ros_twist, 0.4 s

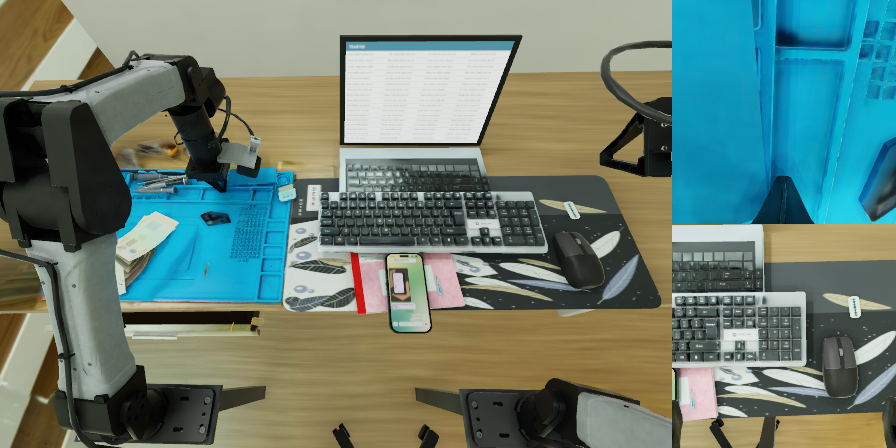R 273 -343 304, 44 -1 -90, 0 -100 1, 98. L 418 259 21, -17 -1 -98, -98 -6 17, 0. Camera 55 0 564, 45 2 -89, 1 -100 -1

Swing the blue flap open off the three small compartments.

right_twist: {linear: {x: 0.000, y: 0.000, z: 0.000}, angular: {x: 0.00, y: 0.00, z: 0.00}}
right_gripper: {position: 0.098}
left_twist: {linear: {x: 0.008, y: -0.001, z: 0.030}, angular: {x: 0.01, y: -0.02, z: 0.00}}
left_gripper: {position: 0.000}
